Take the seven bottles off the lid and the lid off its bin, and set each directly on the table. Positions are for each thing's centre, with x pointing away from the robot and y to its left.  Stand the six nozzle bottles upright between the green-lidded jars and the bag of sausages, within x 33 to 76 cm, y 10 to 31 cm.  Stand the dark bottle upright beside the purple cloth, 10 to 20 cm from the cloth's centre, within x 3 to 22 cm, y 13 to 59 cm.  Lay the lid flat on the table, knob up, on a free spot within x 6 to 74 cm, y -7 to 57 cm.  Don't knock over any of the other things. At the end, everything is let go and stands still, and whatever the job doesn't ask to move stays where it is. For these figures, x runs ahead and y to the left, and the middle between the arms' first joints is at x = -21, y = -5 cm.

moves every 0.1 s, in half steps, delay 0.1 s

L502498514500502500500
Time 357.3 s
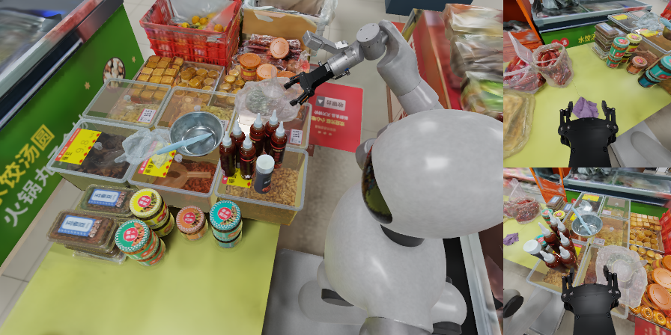C557 R530651416421559488483498599071e641657393 L460684215435559548558497582071e572681186

L503494530500506500500
L508486567501514502500
L510480595501518502500
L513476624501524504500e471490488
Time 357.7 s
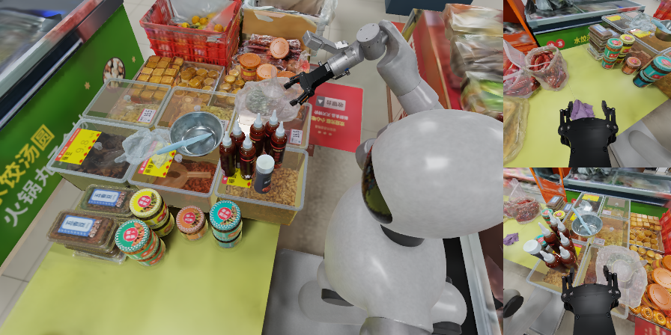C557 R530651416421559488483498599071e641657393 L462681230440558555565496576071e568681185

L515472638501528504500e458488486
L517476639501528502500
L515472640501528504500
L516470641501528504500
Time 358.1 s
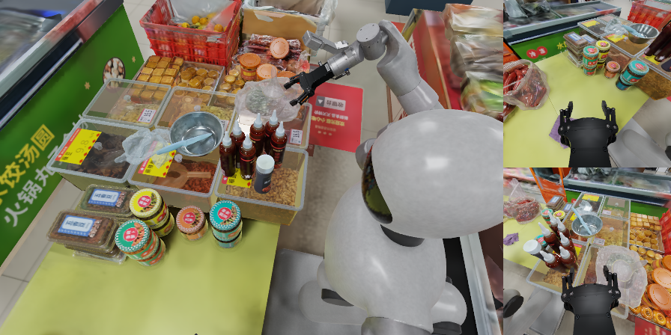C557 R530651416421559488483498599071e641657393 L464677254449557565577496564071e558680185

L518468641501528504500e408484501
L518468641502530506500e402480507
L519472637499528504500
L531470637503528503500
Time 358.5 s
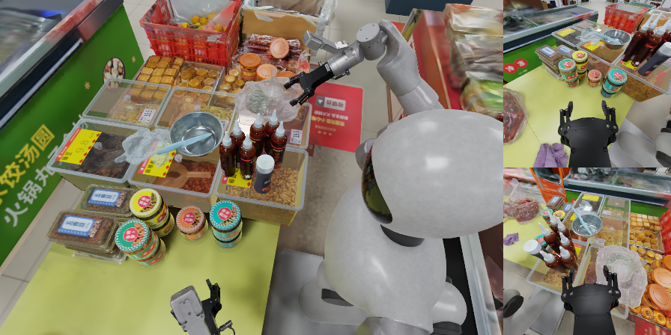C557 R530651416421559488483498599071e641657393 L468672283463555575588496547071e539678187

L540470632502530506500
L559472626502530506500e413478537
L572474620503530503500
L590478609503530503500
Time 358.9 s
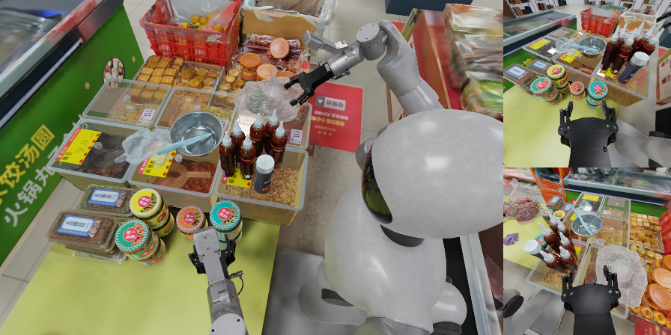C557 R530651416421559488483498599071e641657393 L479667309478553582596497528071e521675196

L602478603503530503500e437488553
L608482595502528506500e440484556
L610482592502528506500
L594488590501526504500
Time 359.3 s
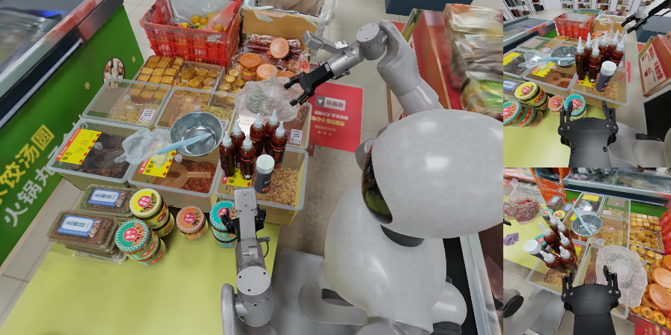C557 R530651416421559488483498599071e641657393 L500664329493551586600499509071e509674207

L573494589503524503500e449486574
L539502566502518501500e462472541
L515506543501512502500
L500504521
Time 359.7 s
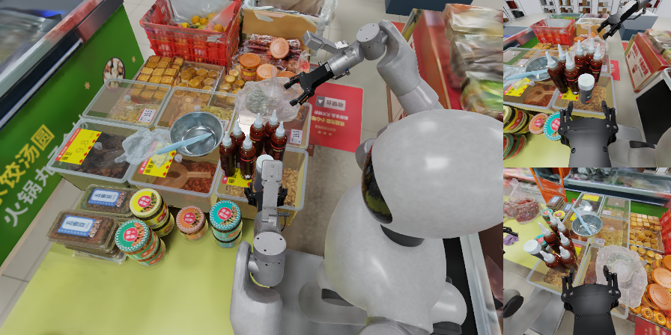C557 R530651416421559488483498599071e641657393 L510663342503550587600500496071e502672218

L502502508e492488502
Le495490497
hold
hold
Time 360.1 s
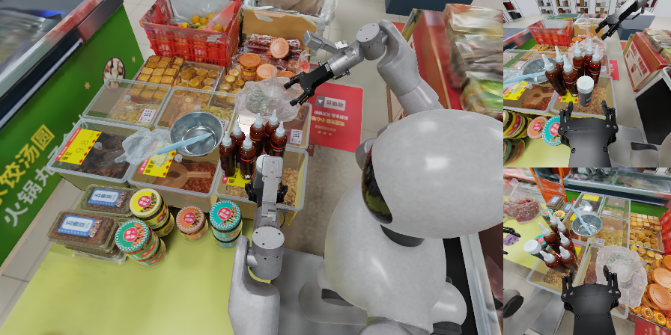C557 R530651416421559488483498599071e641657393 L511663343504549587600500495071e500671219

hold
L499502509
L500504519
L505506536e480478523
L504508547e475468528
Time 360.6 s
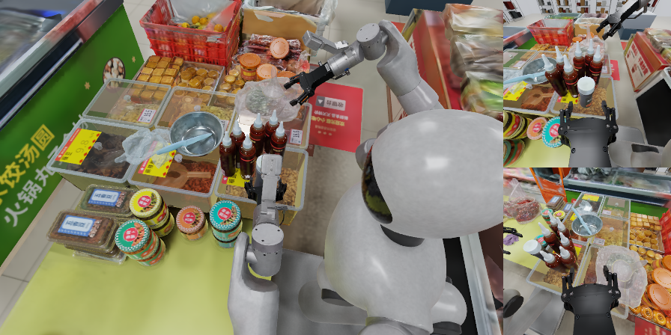C557 R530651416421559488483498599071e641657393 L510664347504549587600500496071e499670222

L502510548
L504510549
L505510551
L507508550e480468537
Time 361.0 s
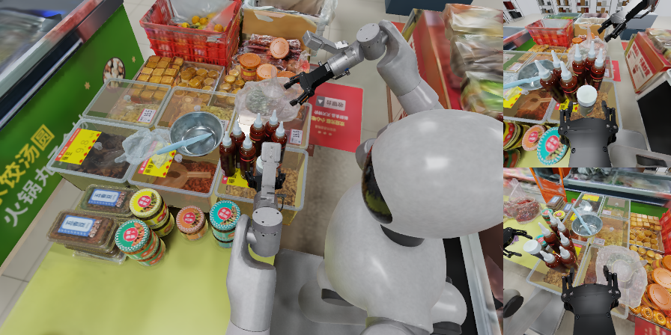C557 R530651416421559488483498599071e641657393 L510666357504550587600500496071e495666229

L506506540e478460525
L501506529
L501504516498500501469
L502500506500500500469
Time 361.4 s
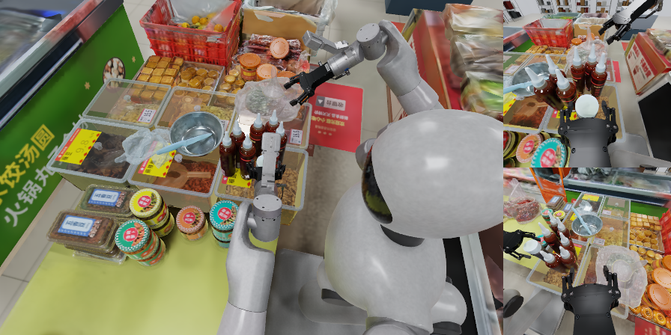C557 R530651416421559488483498599071e641657393 L511667363504550587600500496061e493663233

L502500501500500500479
L502500501500500500489
L502500499500500500489
L502498501500500500489
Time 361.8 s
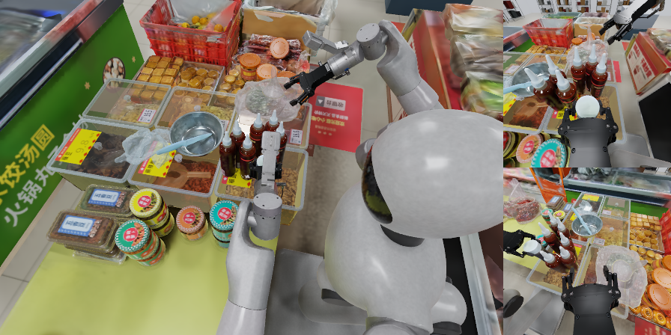C557 R530651416421559488483498599071e641657393 L511668363504550587600500496052e493663234

hold
hold
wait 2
L501486498
L501474496
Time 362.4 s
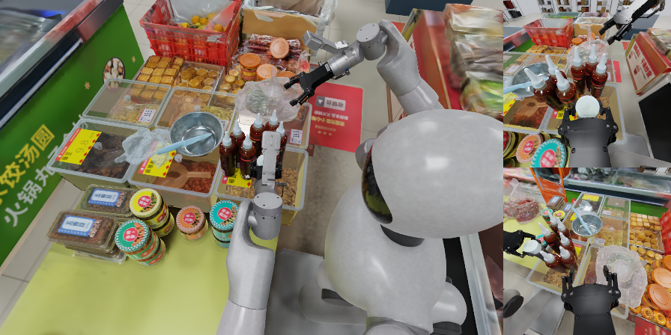C557 R530651416421559488483498599071e641657393 L511667363504551586600499496052e492661234

L497446489
L493424483e484440488
L478438461503496503490e490440455
L460464439502490506490
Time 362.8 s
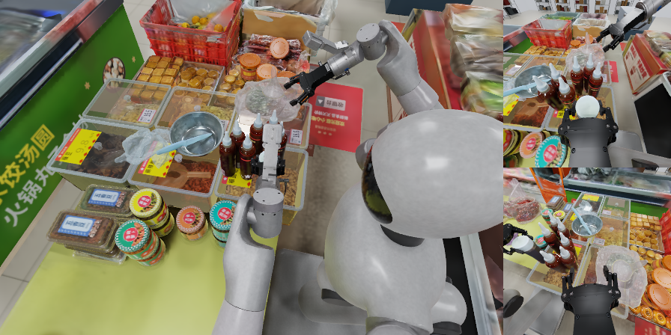C557 R530651416421559488483498599071e641657393 L510657359504551586600500496052e492656229

L451486408501486502490
L443490390502486501490
L436496379502484501490e562484362
L435496377501482502490e576476364
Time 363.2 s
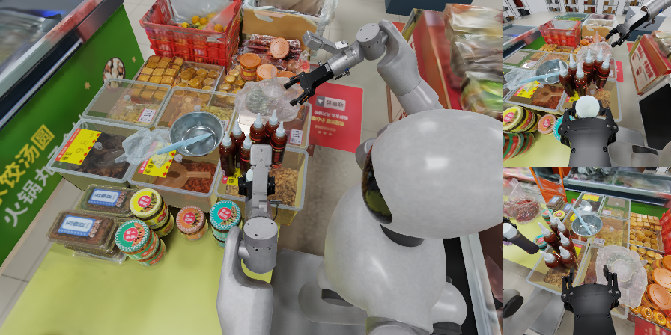C557 R530651416421559488483498599071e641657393 L501656338497550586600499504052e500652209

L435496376501482502490
L433496376502484501490
L438502372500482500490
L444506371500482500490
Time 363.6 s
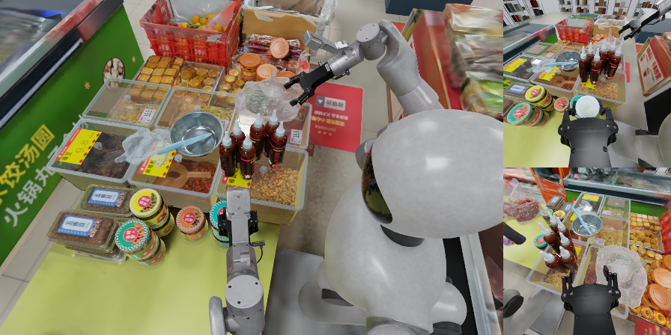C557 R530651416421559488483498599071e641657393 L488656313487550586599499515052e519646186

L452514370501482502490
L455522367498482501490
L466532366498482501490
L469536365498480501490
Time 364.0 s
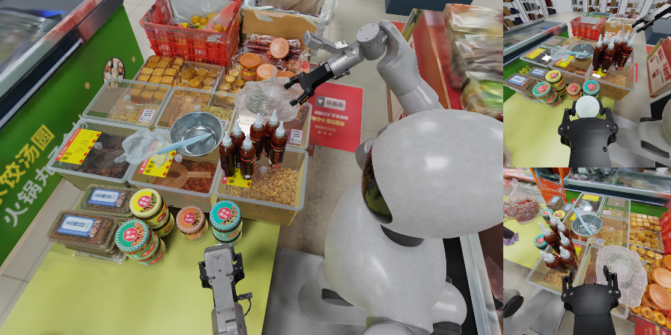C557 R530651416421559488483498599071e641657393 L481659287478549584597501525052e546635174

L477546363498482499490
L484548365499482498490e602414513
L488552366499482498490e584422521
L493556366497482497490
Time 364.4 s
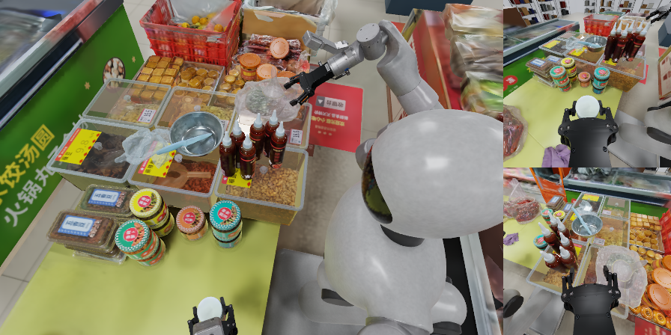C557 R530651416421559488483498599071e641657393 L478668261469549581593501535052e567622173

L493554368498482499490
L493552368498482499490
L493552368499482498490
L493552368500484500490
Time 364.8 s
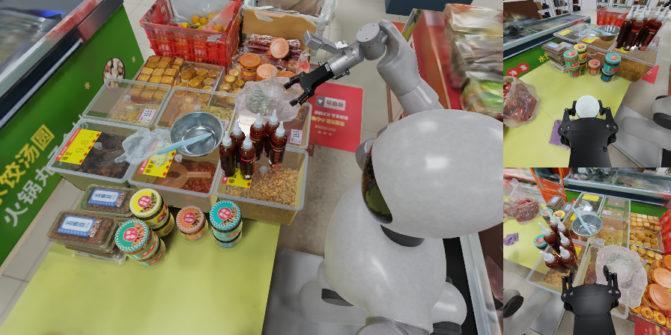C557 R530651416421559488483498599071e641657393 L476679235460550577589500546052e574615176

L493552368500484500490
L493552368499484498490
L494550372499484498490
L493550375500484500490
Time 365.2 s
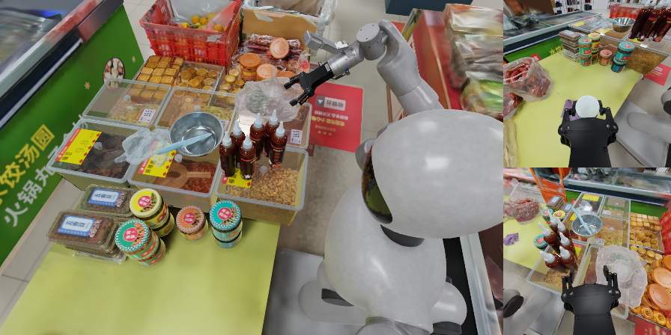C557 R530651416421559488483498599071e641657393 L475689209452550572583500555052e572617175

L494560399500486500490
L498570423498490501490
L498580461
L499588482
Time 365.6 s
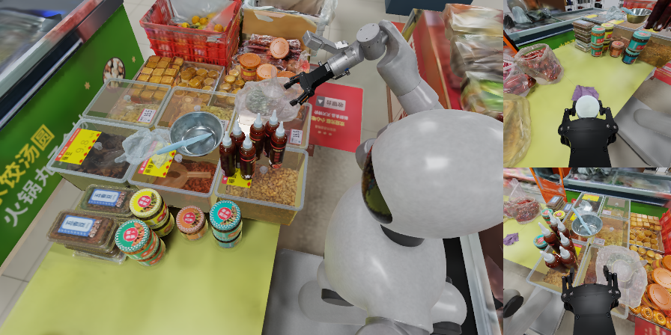C557 R530651416421559488483498599071e641657393 L475703193447550568579501561052e566622173

L499572498
L499552498
L499530496
L499520496
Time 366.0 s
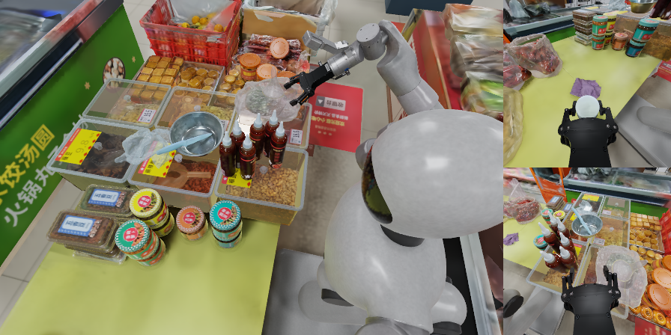C557 R530651416421559488483498599071e641657393 L475715193448550569580500560052e560627172

L497508497
hold
hold
hold
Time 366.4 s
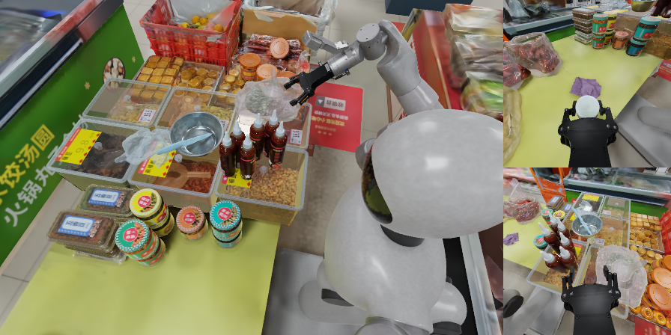C557 R530651416421559488483498599071e641657393 L475716193448550569580500560052e559628172

L499500498500500500520
L499500498500500500520
L499500498500500500515
L500500500
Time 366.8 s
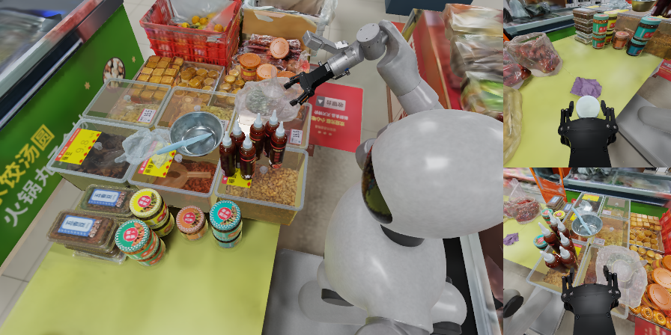C557 R530651416421559488483498599071e641657393 L474716192447550569579501561070e559628172

hold
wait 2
L503486497
L506474494
L511444488
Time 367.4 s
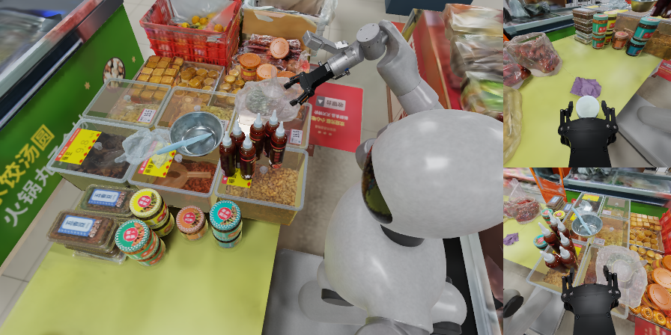C557 R530651416421559488483498599071e641657393 L475714192448550569580500561070e561626172

L513422488
L506422513501502502500
L503432543502504501500
L499444586502508501500
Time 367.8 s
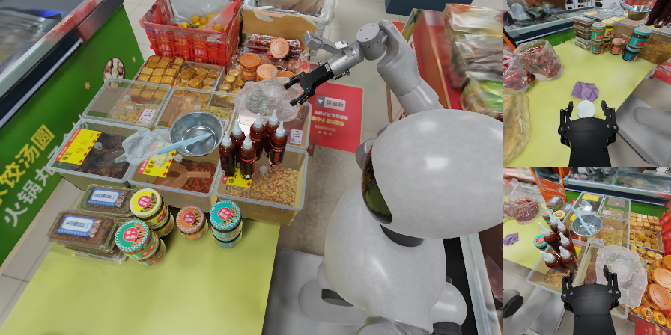C557 R530651416421559488483498599071e641657393 L477700195449550570580499559070e568620173

L493450609501510504500
L493452628503512503495e512472511
L494452625505512503495e505476509
L497454626504512501494
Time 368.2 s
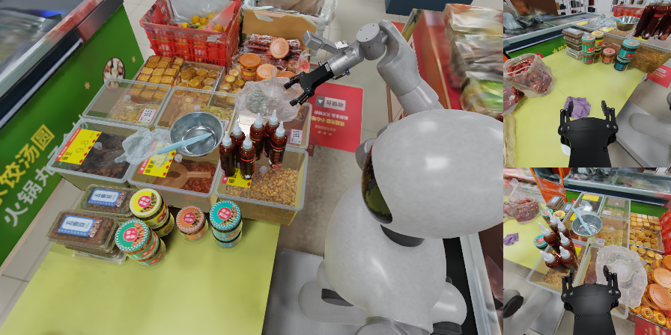C557 R530651416421559488483498599071e641657393 L475690218453547575584499554066e571616175

L495454627502510501500
L495452629503512503500
L495450629503512503500
L494450631505512503495
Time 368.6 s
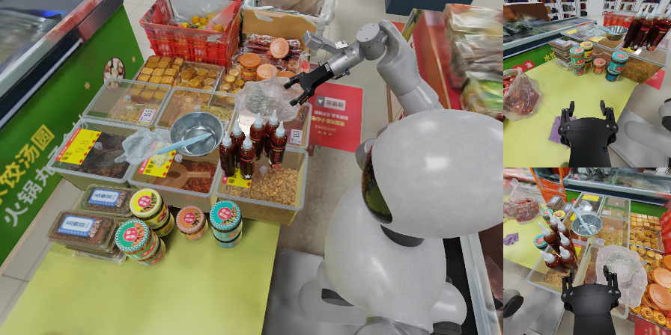C557 R530651416421559488483498599071e641657393 L474682243458546578588499548063e569617175

L494450631505514503495
L494452631503514503494
L494450631504512505500
L498448632506514505500
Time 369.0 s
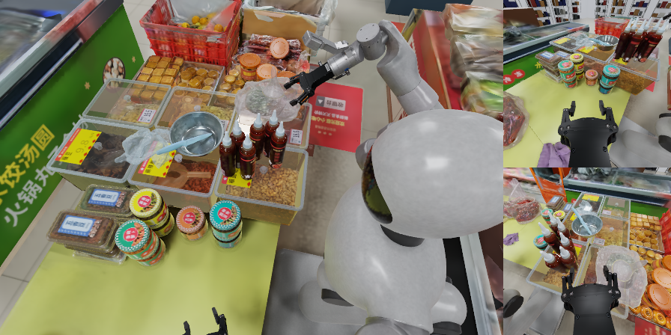C557 R530651416421559488483498599071e641657393 L472673269463544582591498541057e559626173

L500450632505514503500
L507452634506514505495
L518452635506514505495
L530458633505514503495
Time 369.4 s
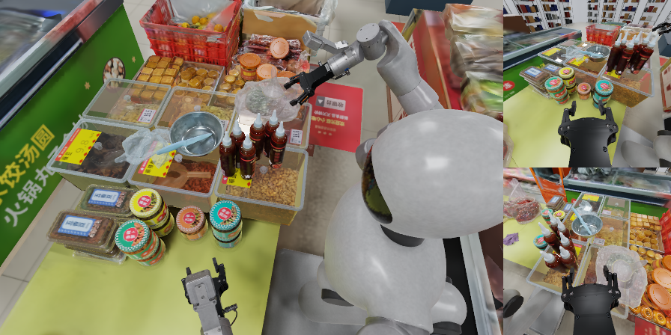C557 R530651416421559488483498599071e641657393 L472665295470542586594498534052e539641176

L538460633506514505500
L550466629506514505500e389590582
L559472626505514503500e398586598
L569476623506514500495
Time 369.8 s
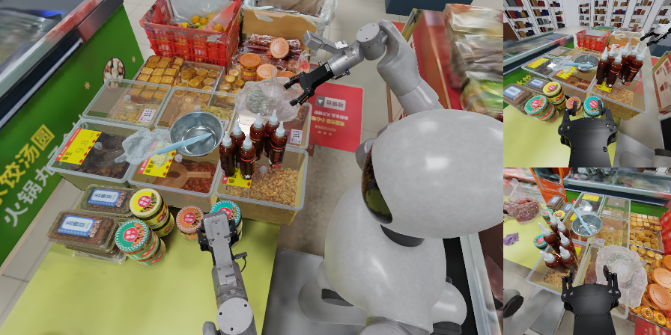C557 R530651416421559488483498599071e641657393 L480659321476539589596499527050e517657190

L576480619505514503495
L577482617505514503494
L579484616504514501500
L558492608502512501500e455528620
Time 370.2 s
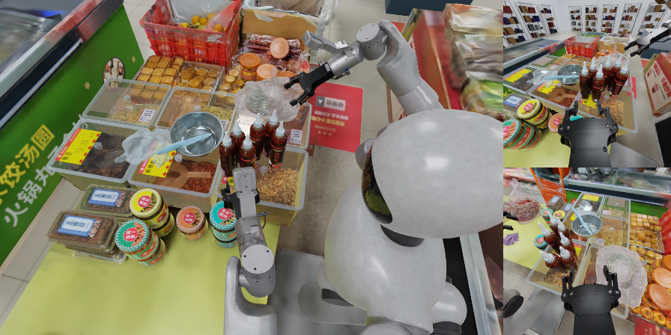C557 R530651416421559488483498599071e641657393 L495656345483535592598499519044e502666212

L540500598502510501500e468520608
L517504568502506501500
L505506543
L498502520
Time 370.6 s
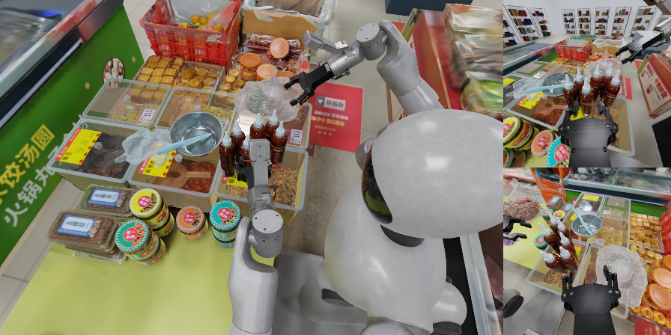C557 R530651416421559488483498599071e641657393 L499656359487534593599500514044e497669228

L500500508
hold
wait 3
L499502509
L496504520
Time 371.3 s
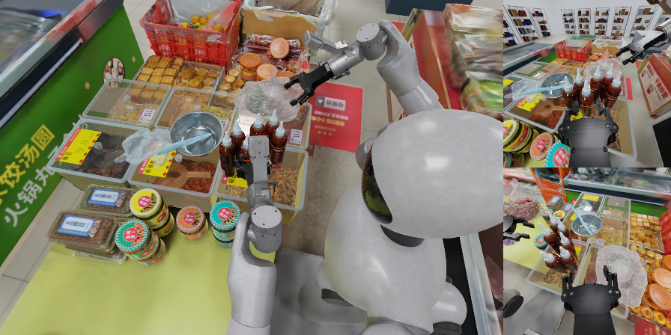C557 R530651416421559488483498599071e641657393 L499656361487534593599500514044e496669231

L496508535
L495510545
L496510549
L494510550
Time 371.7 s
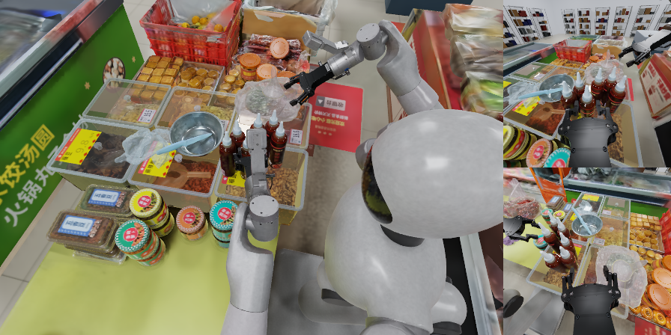C557 R530651416421559488483498599071e641657393 L498658369487534593599500514044e495669237

L495508539
L497506530
L498502515500502500471
L502500506500502500471
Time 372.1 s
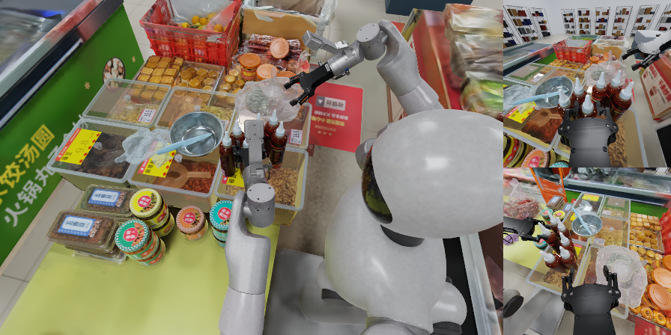C557 R530651416421559488483498599071e641657393 L497659376488534593599500513034e495668242

L500500500500500500481
L500500500500500500489
L500500500500500500489
L500500500500500500489
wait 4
L499486498
L500470494
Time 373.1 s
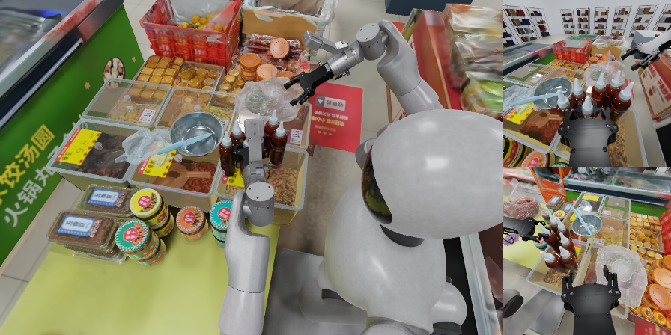C557 R530651416421559488483498599071e641657393 L498659375488535593599500513027e494667243

L500442487
L500420481
L503436455503494503490
L500462431502486501490
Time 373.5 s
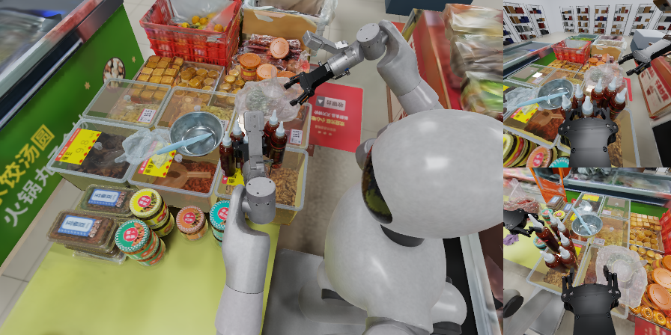C557 R530651416421559488483498599071e641657393 L498648370486535593599500515027e493665240

L471486417502482501490
L441492416502482501490e510496415
L411496406502478499490e514488402
L399492401501476502490
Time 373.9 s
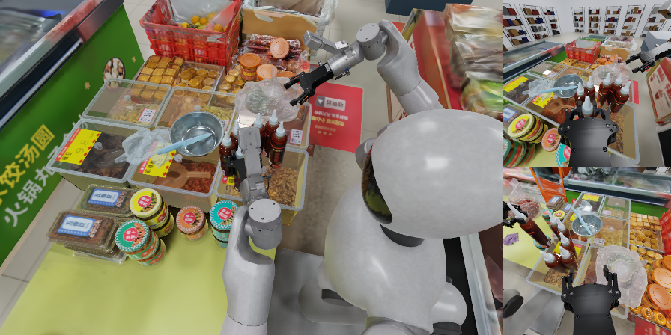C557 R530651416421559488483498599071e641657393 L488648353475535590596500527027e496665227

L394492399501474502490
L396496398502474501490
L395496396502474501490
L395496396500476500490
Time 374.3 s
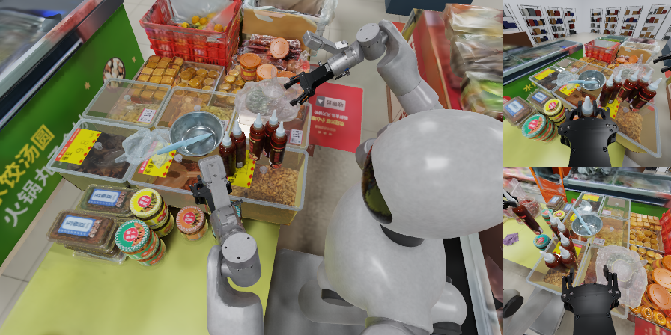C557 R530651416421559488483498599071e641657393 L467648333460535585590500543027e502663210

L391496397500474500490
L389500398501472502490
L391510402502474501490
L391520404502474499490
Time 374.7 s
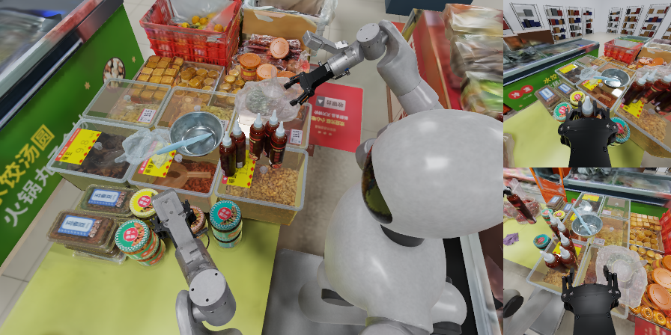C557 R530651416421559488483498599071e641657393 L446649313445534576581500558027e508661199

L390532408500474500490
L390538414500474500490
L392550420500474500490
L393558424500476500490
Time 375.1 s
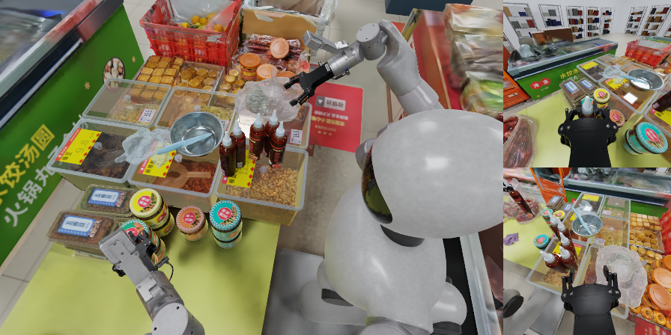C557 R530651416421559488483498599071e641657393 L420658294431534563568501574027e512663195

L395568430499476498490e500530515
L394570432502474499490e493536525
L398568441504476499490
L397570437502478499490
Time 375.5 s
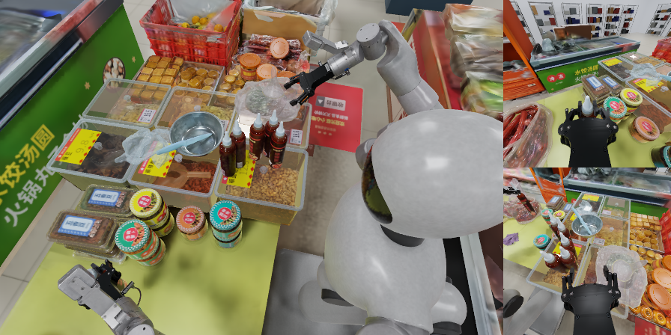C557 R530651416421559488483498599071e641657393 L401671282422534552555500583027e511666198

L396570440500478500490
L395566438500476500490
L416570452502480499490
L437576465502484501490e485528546
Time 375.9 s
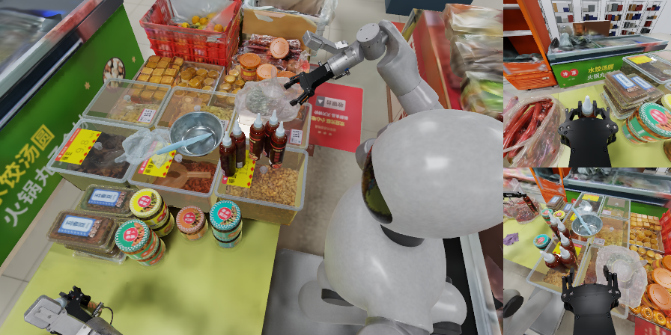C557 R530651416421559488483498599071e641657393 L380688268414535537540501592027e507671207

L466584483500492500490e497534539
L488590495
L498570499
L500552500
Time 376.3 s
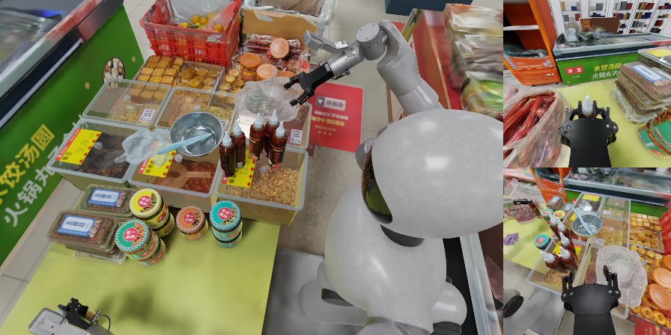C557 R530651416421559488483498599071e641657393 L377704267413535535538501593027e507675212

L499528502
L501516502
L499504502
hold
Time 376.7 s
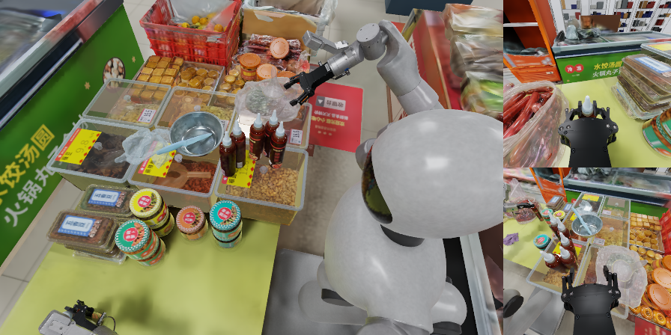C557 R530651416421559488483498599071e641657393 L376708267413535535538501593027e507676213

hold
hold
hold
L501500502502502499516
L500500500502502499516
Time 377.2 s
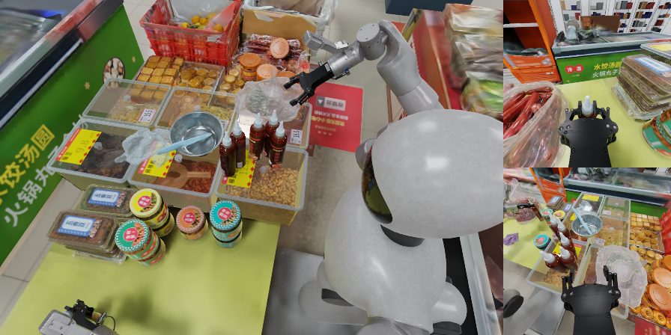C557 R530651416421559488483498599071e641657393 L377708267413535536539500592029e507676213

L499500498500500500512
hold
hold
hold
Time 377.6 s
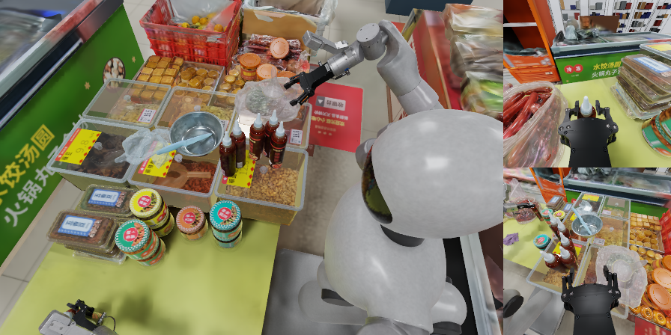C557 R530651416421559488483498599071e641657393 L376708267414535536539500592041e508676212

hold
L511490495
L522482491
L548466479
L568454475
L576446502499506502500
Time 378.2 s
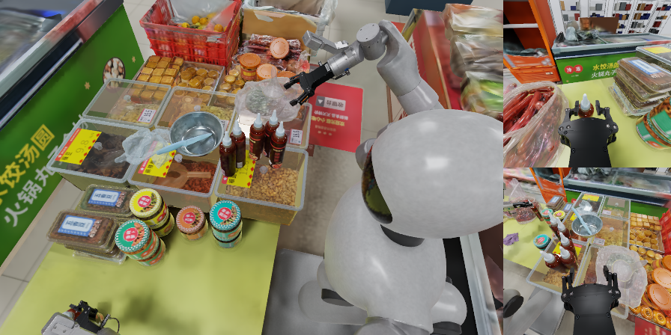C557 R530651416421559488483498599071e641657393 L385700264413534536538500592041e512676205

L579446534498514501500
L587442566500520500500
L587434574500522500500e521502481
L592436583500522500500e516506491
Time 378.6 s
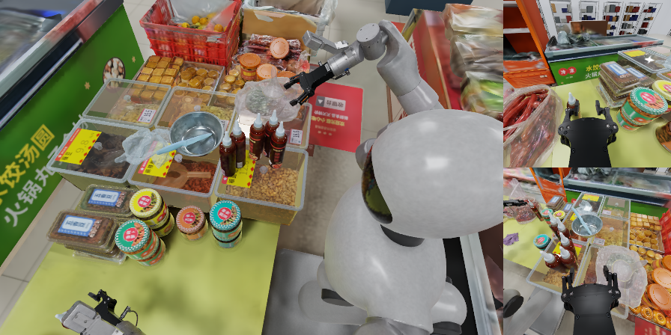C557 R530651416421559488483498599071e641657393 L402688275419535546549500587041e518674197

L590432583501522502500
L593434585500524500500
L589432579500522500500
L590434583499522502500
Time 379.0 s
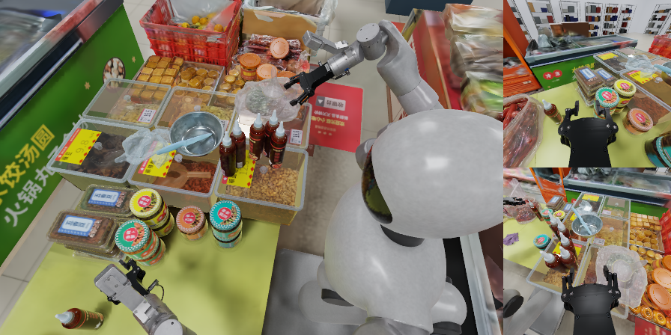C557 R530651416421559488483498599071e641657393 L420675292427535559563499578041e518675197

L594438588501524502500e485518527
L597444592501524502500e483524539
L597450592502522501500
L600458595500524500500
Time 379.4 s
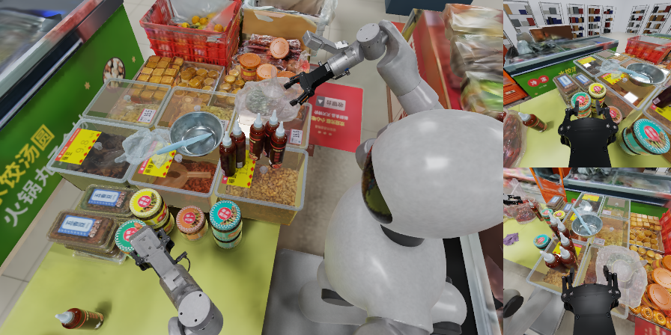C557 R530651416421559488483498599071e641657393 L439664310437535569574500567041e515677204

L603464596500524500500
L603470598501524502500
L606478600501524502500e468500552
L608484599500524500500e466492552
